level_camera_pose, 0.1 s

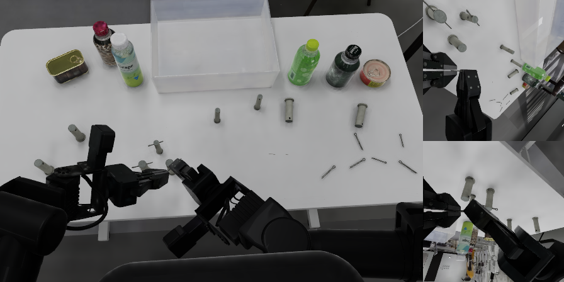R -74 725 232, -61 49 62, -35 -87 35, 3. L -109 732 211, 76 56 32, 62 -49 -61, 3. Camera 846, 0 93 38, 100 0 0
R482681308439549562465413535003 L473683303576556532562451439003

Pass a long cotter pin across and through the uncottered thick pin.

R482681308439549562465413535000 L473683303576556532562451439000
